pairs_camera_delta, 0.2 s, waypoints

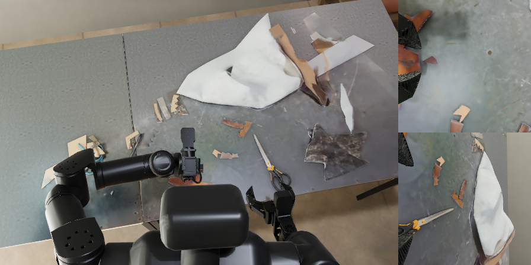R 229 174 1166, -11 -55 83, 99 -12 5, 95. L -35 145 1284, -1 19 98, 100 -2 1, 37. Camera 1297, 0 -38 -93

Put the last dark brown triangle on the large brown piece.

L: position x=-2 y=-5 z=+6 rotation rx=+0.2 ry=+0.0 rz=+0.3 grip=+1
